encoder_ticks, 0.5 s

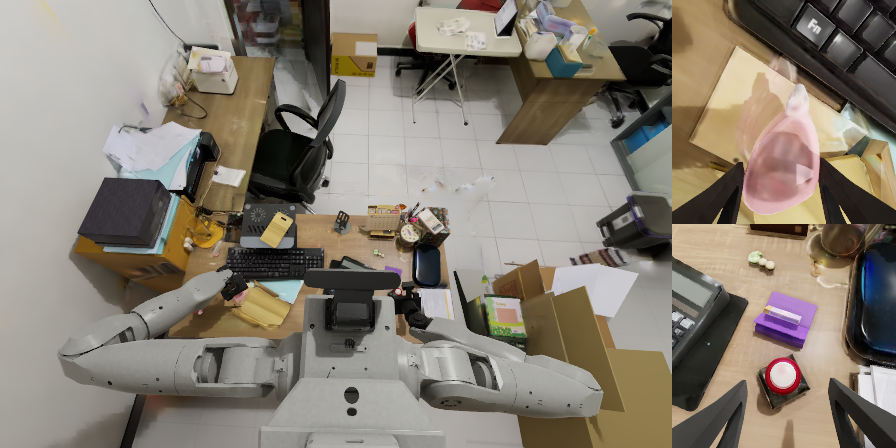R joints 20 -71 43 132 -63 -3 -48, 302 -243 117, 70 9 -70, 14 -99 1, 59. L joints -4 84 -43 -112 136 13 -48, 305 457 56, 5 4 -100, 59 -81 0, 52. Camera -10 29 1361, 45 1 -89, 3 -100 1
2272,1237,2541,3549,1336,2009,1508,59,2006,3007,1555,777,3592,2196,1506,52

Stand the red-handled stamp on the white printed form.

2283,1247,2529,3541,1348,2005,1511,60,2010,3022,1562,765,3601,2197,1502,11
